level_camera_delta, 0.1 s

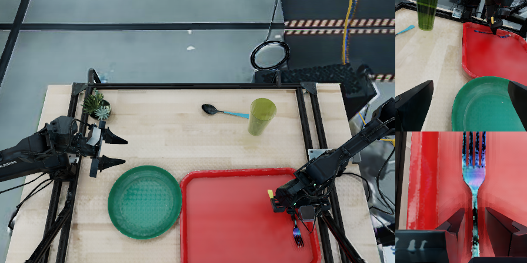R 326 1037 170, 2 88 -47, -100 0 -4, 18. L -238 889 346, 94 33 -3, 5 -22 -97, 68. Camera 1060, 0 91 42, 100 0 0

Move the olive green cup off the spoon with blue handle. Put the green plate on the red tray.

R498469504501501500501 L495527506475505538489
